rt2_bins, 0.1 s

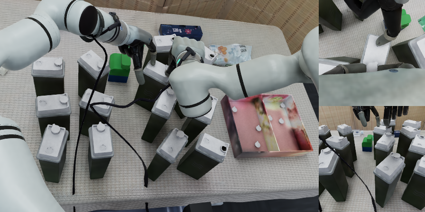R 473 -62 214, 11 32 -94, 94 -33 0, 16, tips -12 99 114, -29 113 142, -31 81 89, -41 86 70, -56 84 59. L 458 5 221, -54 -44 -72, 82 -46 -34, 94, tips -11 71 140, -2 152 148, 13 80 96, 28 85 79, 41 88 64. Camera -5 199 853, 47 -28 -83, -14 -96 25

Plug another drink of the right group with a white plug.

0 127 128 126 128 128 128 255 128 128 128 128 128 128 128 128 128 128 128 128 128 128 128 128 128 128 128 128 128 0 128 128 128 128 128 128 128 128 128 128 128 128 128 128 128
